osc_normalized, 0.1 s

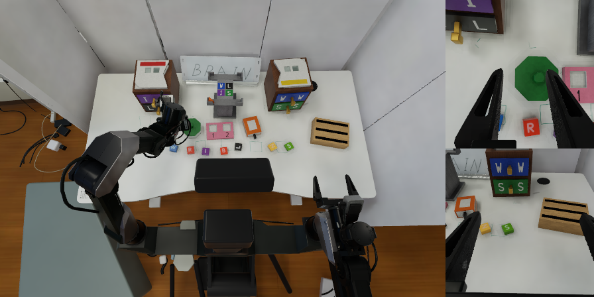R 127 -330 236, 99 2 -11, 2 -100 -2, 98. L 391 173 158, 71 -3 -71, 2 -100 6, 45. Camera -10 8 983, 32 0 -95, -2 -100 0

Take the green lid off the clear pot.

[0.000, 0.000, 0.000, 0.000, 0.000, 0.000, -1.00, 0.012, -0.038, -0.071, 0.022, 0.014, 0.001, 0.10]
